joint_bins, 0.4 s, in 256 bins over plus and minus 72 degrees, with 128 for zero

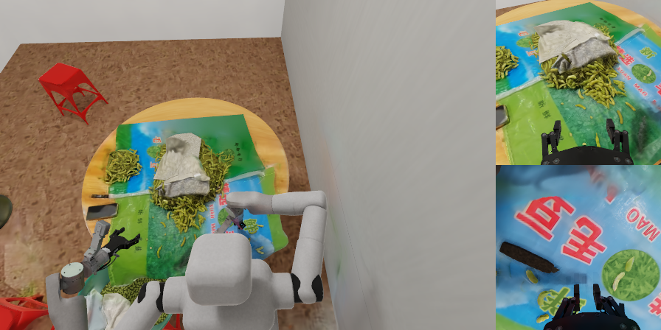R joints 86 19 -109 -98 7 33 64, 336 -26 44, 0 1 -100, 71 71 1, 20. L joints 82 35 -84 -127 -58 30 -50, 258 418 243, 73 -35 -59, -41 -91 2, 70. Camera -83 -47 1302, 52 -3 -85, -6 -100 0

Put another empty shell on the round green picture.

136 142 115 104 110 102 123 76 128 128 128 128 128 128 128 255
